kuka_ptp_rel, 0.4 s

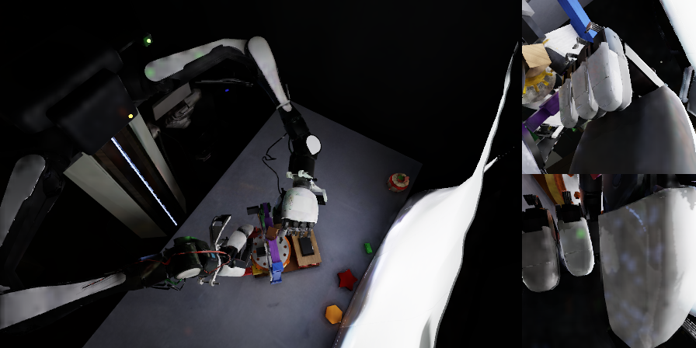R joints -7 -66 56 -6 -54 68, 390 30 174, 5 98 -18, -19 19 96, 18, tips 12 92 76, 10 48 81, 20 74 15, 38 74 5, 55 71 -2. L joints 21 -61 80 64 -44 -10, 448 81 175, -37 -59 -72, 63 -73 27, 15, tips 23 -91 74, 22 -48 74, 18 -72 14, 37 -71 2, 52 -70 -7. Camera 555 -161 951, -28 41 -87, 83 56 0

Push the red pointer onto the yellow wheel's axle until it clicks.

R: PTP_REL {A1 0.01, A2 -1.44, A3 1.25, A4 -0.60, A5 0.45, A6 0.43}
R: GRIP(0.0)
L: PTP_REL {A1 -0.04, A2 -0.11, A3 -0.06, A4 0.01, A5 0.07, A6 -0.42}
L: GRIP(0.0)
